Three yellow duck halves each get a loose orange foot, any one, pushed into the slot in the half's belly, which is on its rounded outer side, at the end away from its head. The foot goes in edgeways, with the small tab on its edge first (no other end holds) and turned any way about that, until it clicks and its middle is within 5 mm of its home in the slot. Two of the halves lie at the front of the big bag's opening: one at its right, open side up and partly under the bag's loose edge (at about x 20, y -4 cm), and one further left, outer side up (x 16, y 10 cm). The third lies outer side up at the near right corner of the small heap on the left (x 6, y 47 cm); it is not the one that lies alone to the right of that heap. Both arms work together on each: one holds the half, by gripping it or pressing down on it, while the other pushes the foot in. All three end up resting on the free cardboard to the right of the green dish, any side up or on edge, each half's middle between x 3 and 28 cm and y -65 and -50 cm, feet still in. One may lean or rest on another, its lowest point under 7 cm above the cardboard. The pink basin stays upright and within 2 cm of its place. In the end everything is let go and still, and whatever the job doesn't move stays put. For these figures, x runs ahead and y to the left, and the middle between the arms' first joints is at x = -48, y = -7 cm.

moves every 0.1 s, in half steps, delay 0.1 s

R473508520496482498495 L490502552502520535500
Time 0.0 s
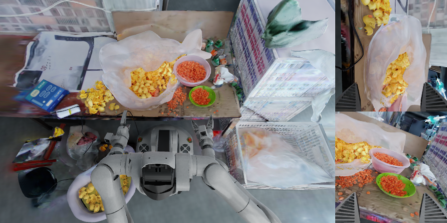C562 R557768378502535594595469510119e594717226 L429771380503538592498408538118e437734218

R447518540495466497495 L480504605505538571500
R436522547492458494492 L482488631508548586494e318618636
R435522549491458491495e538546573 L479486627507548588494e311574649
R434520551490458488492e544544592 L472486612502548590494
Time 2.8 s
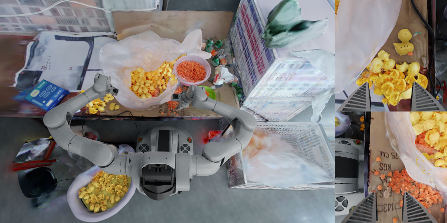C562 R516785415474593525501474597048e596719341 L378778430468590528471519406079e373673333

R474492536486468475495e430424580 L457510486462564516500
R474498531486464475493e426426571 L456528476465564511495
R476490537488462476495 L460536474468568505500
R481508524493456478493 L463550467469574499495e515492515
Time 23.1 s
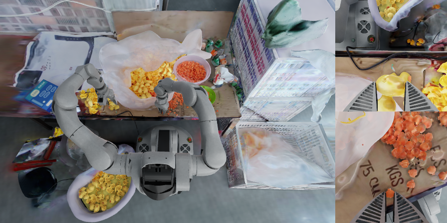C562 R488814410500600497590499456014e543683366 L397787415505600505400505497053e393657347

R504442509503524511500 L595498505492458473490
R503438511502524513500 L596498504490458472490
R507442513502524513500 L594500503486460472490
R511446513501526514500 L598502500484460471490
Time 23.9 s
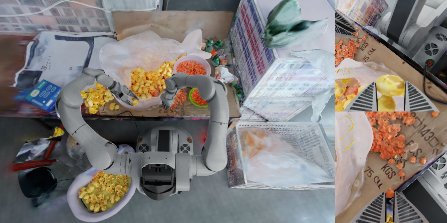C562 R493795411483598499569511429014e560666361 L440783418545589502430537439053e396662351

R525454516499528515500 L598508491470464471490
R526454514497528514500 L600508492469466472490
R528454515496528516500 L603506494467468473490
R528454515496528516500 L602506491464470474490
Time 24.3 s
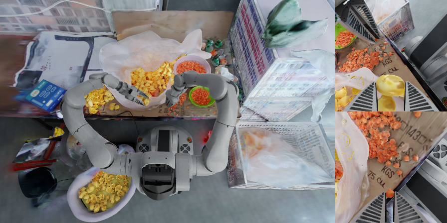C562 R499787412473596500554515417013e570661357 L461782418564577500457535417053e396668354

R528456515496528516500 L600508490464472474490
R528456515494528515500 L600508490462472473490e507550517
R528456515494528515500 L603508489460474474490e511556517
R530456512494526515500 L600512488457476475490
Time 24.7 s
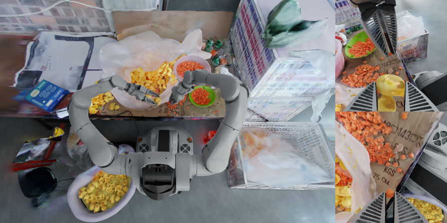C562 R504779414463593502535516408013e580659352 L483779419578562498482519404053e400676358

R530456512491526516500 L600512488457478475490
R530456512490526515500 L603510489455480474490
R531458514491526516500 L604510488454484475490
R529460513491526516500 L604512488454486475490
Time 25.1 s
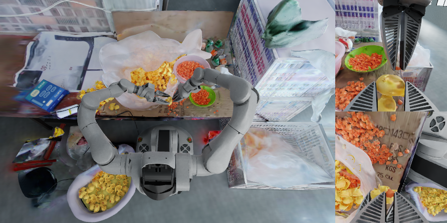C562 R510771415454589503517512402013e588659346 L504778419590544496499491400053e406687362

R525472513491524513500 L604510488452488474490e552580514
R519484515491520513500e531526485 L604510488451490476490e556584510
R519490515491520513500e529532488 L560518485468494487490
R518494514490522515500 L520520484488500496490
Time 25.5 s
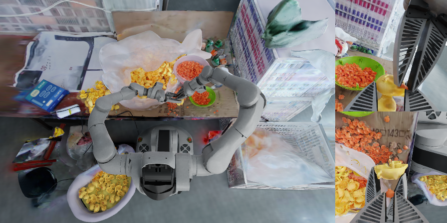C562 R514767418446584505501507400013e594662342 L524777419596526493504462408053e415700365

R509494509494514508500 L503506495
R503496504
R497496501 L501496498
R497496501
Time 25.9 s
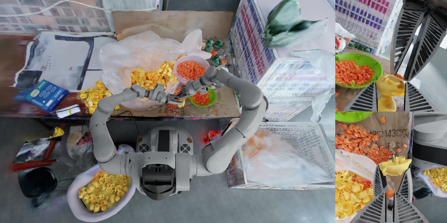C562 R516767419443582506493503400013e597665341 L525779418596526492504459409053e417703365

R496496503
R496496503
R497496501
hold
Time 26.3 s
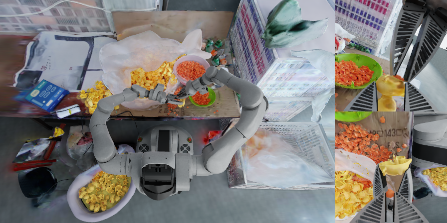C562 R516766419443582506493503400013e597665341 L525779418596525492503459409053e417703365

hold
R501506503499502506500
R503514504500506509500
R504520502500506509500
R504514502499504506500
R504514502498504504500
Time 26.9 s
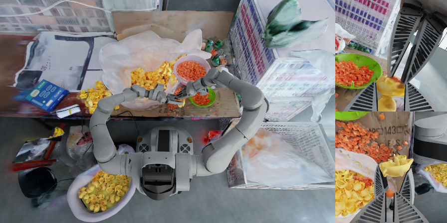C562 R516768420439579508490502400013e599667340 L525779418596525492503459409053e417703365

R505514503498504504500
R505514503499504506500e513524493
R505514503499506506500e515524492
R506516501500506504500
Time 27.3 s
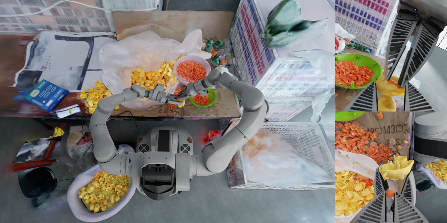C562 R516769420437577508488501401013e600670340 L525779418596525492503459409053e417703365

R505514503
R504508502
R504506502
R504504502
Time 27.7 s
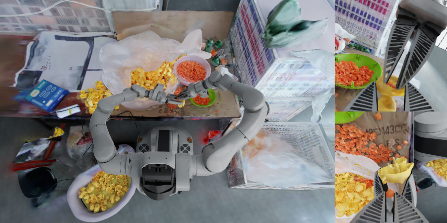C562 R517771420436576509486500401013e601672339 L525779418596525492503459409053e417703365

R504504502
R504504502
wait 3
R504504500
R507506499
R507506499
R505504498
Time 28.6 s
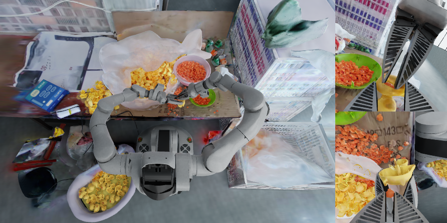C562 R517771420436576510486501401013e601673339 L525779418596525492503459409053e417703365

R505504498
R507504499
R507506499
R506504497
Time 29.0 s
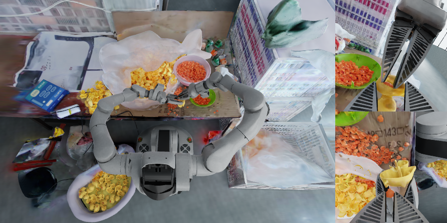C562 R518772421436576510486501401013e602673339 L525779418596525492503459409053e417703365

R505504496
R505504496
R506504497
R505504498
R505504498
R505504498
R504504497
R504502497
R506502497
R506502497
R506502497
R505502496
R504502497
R502502496
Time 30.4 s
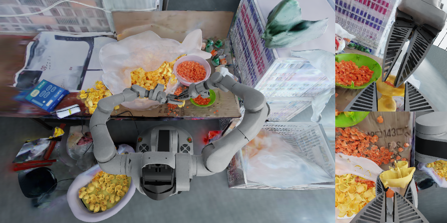C562 R519772420435576510486501401013e602673338 L525779418597525492503459409053e417703365

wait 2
R505502498
R511504501
R511504501
R509506500
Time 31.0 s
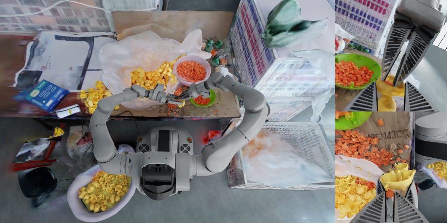C562 R520772420436576510486501401013e602673338 L525779418597525492503459409053e417703365

R509504500
R509506500
R509506500
R507504499
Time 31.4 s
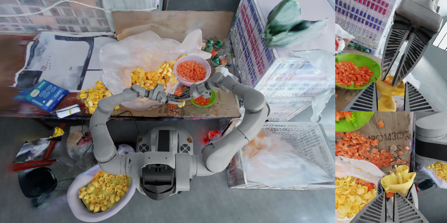C562 R521773420436576510486501401013e602674338 L525779418597525492503459409053e417703365

R509506500
R511508501
R509506500
R509506500
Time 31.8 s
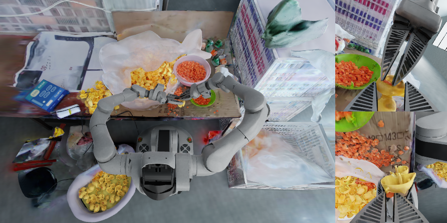C562 R521773420435575510486501401013e603675338 L525779418597525492503459409053e417703365

R509506500e504510497
R509506500e504510497
R509508500
R509506500
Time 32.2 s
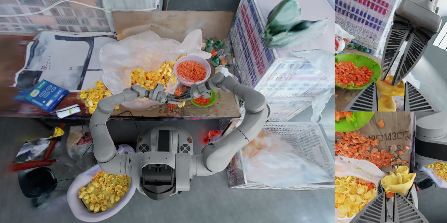C562 R521773420435575510486501401013e603675338 L525779418597525492503459409053e417703365

R507506499
R507506499
R504504500
R500500500
R500500500498500499514
R500502500500500500511
R501502498500500500507
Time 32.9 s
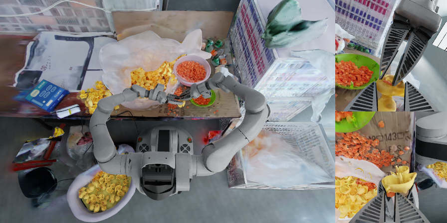C562 R522773421435576510486501401020e603675338 L525779418597525492503459409053e417703365

hold
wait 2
R498502499
R496504500
R497504501
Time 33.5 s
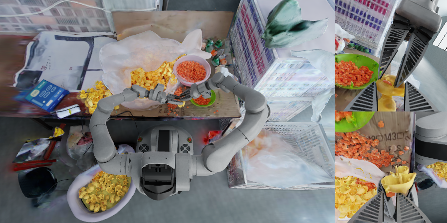C562 R521773420435576510486501401023e603676338 L525779418597525492503459409053e417703365

hold
hold
hold
R497500501500500500487
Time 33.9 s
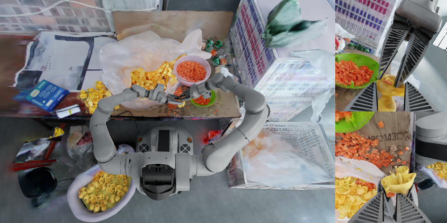C562 R521773420435576510486501401023e603676338 L525779418596525492503459409053e417703365

R497500501500500500487
R499498502500500500493
hold
hold
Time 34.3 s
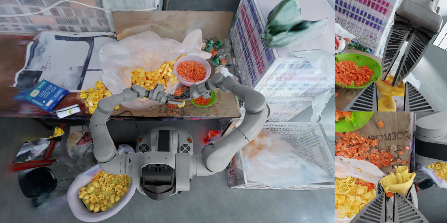C562 R521773420435576510486501401014e603676338 L525779418596525492503459409053e417703365

hold
hold
R500500500500500500507
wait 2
R499498502 L501500498500500500520
L501500498500500500520
R497496501 L503500499500500500514
R496496500
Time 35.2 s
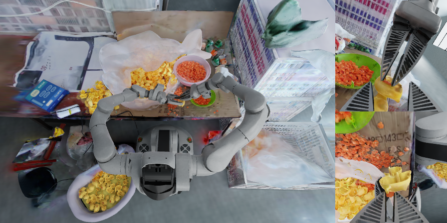C562 R522774420436576510486501401014e603676338 L525779418597525492503459409069e416703365

R495496502 L487498502
R495496502 L474494502
R546496511510506494500 L448486504
R601496520518510487500 L429484505
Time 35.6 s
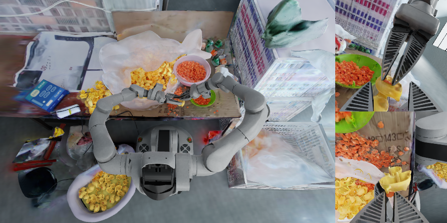C562 R523774420436576511486502401014e604676336 L522777418597524492503459409070e414701364

R622490538527516483500 L409490513500494521500
R618486552535518480500e545518420 L400494517502488539500
R615484557535518478500e542534422 L398488534503486545500
R615486557533520481500 L399492544503486545500e449412468
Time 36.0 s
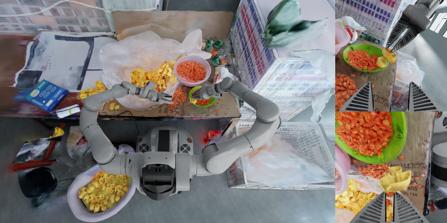C562 R547775427450581531479523405014e611676324 L505777420591541497515460409070e403689361

R615488557534520479500 L405508547503484545500e469432474
R617490553533518477500 L405520547501482544500
R613486556531518476500e514544453 L405526547503484545500
R613488556531518476500e511552458 L409524551505486546500
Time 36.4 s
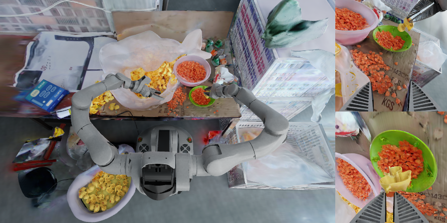C562 R571775438470578554474548416014e616681313 L485780430574567507536470412070e399675357

R616508551528520477500 L413528549502486547496
R613522547528520474500 L414530551505484546500
R606546543526518473500 L418540551505484546500e540488515
R601572536524518472500e495528527 L422546549503484545500e548502521
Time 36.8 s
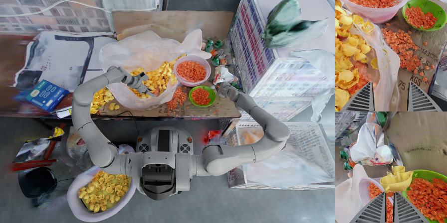C562 R594775450492568573475570433014e617689309 L468785440548586517553487416066e405667358

R586596530519516476500e491534547 L439570538502486539500
R575626517511514479500 L457586529502488535500
R539594498502506488500 L483558511501494519500
R504548488 L500524496
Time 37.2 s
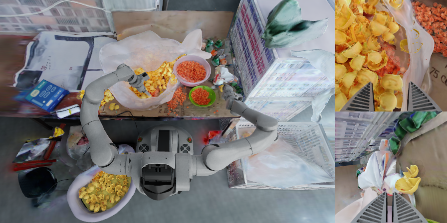C562 R611790457511556582480582447010e615694317 L457797449523595523562504422066e415670363

R496506498 L499506497
R500500500 L500500500
hold
hold
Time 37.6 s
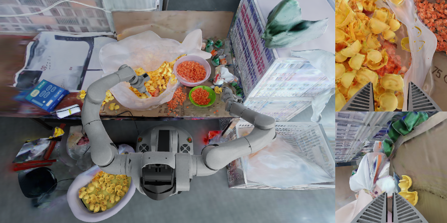C562 R611794457511557582481582446010e614695319 L457798449522595523562504422066e416671363

hold
hold
hold
hold
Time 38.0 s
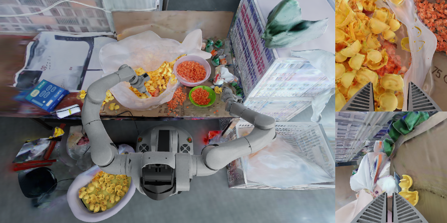C562 R611794457511556582481582446010e614695319 L456798449522595523562504422066e416671363

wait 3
R499508502492516528539
R498514504486530556539
R495514504483538566540
R499520502481540565540
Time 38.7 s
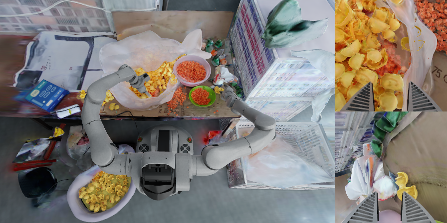C562 R611795457507564577453570446051e614696320 L456798449522595523562504422066e416671363

R496518503480542562532
R496520503480544559514
R495520502476546557500
R496524500473546554500
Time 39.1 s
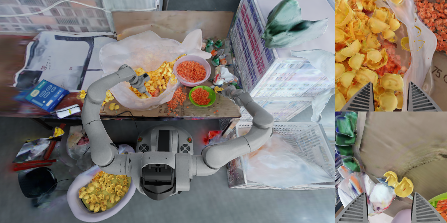C562 R611798458498575566414532461086e612698325 L456798449522595523562504422066e416671363

R495522502473548551500
R493524501471550550500
R491516500482528529500
R489510499494506508500
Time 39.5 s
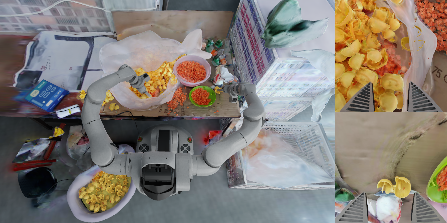C562 R612801459490583554401494491087e606700336 L456798449522595523562504422066e416671363

R487502500
R486498501
R487496502
R489496503
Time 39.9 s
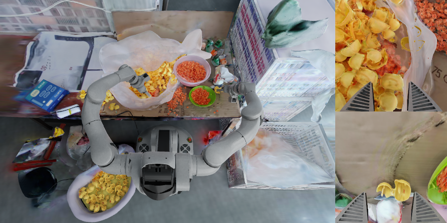C562 R611802459490584553401493492087e604701337 L456798449522595523562504422066e416671363

R492498502
R495498502
hold
hold
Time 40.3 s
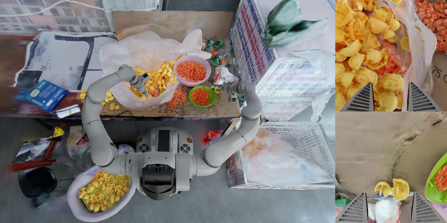C562 R610802459489584553401492492087e604701338 L456798449522595523562504422066e416671363

R494510508
R491520513499500497500
R491528516
R494528520500502496500
R495530518
